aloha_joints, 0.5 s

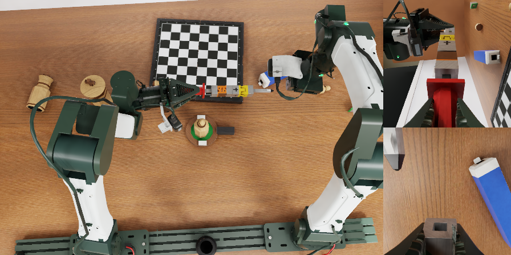R joints -6 112 92 -67 -13 -90, 383 -248 125, 9 22 -97, 99 -9 7, 24. L joints -12 122 48 70 73 100, 371 11 137, 11 -99 -2, 11 3 -99, 20. Camera 8 26 895, 33 0 -94, -5 -100 -1
[-0.205, 2.132, 0.839, 1.227, 1.266, 1.743, 0.21, -0.100, 1.954, 1.606, -1.172, -0.229, -1.578, 0.25]

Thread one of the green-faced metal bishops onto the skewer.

[-0.215, 2.171, 0.886, 1.204, 1.256, 1.725, 0.00, -0.071, 1.930, 1.571, -1.176, -0.259, -1.627, 0.00]
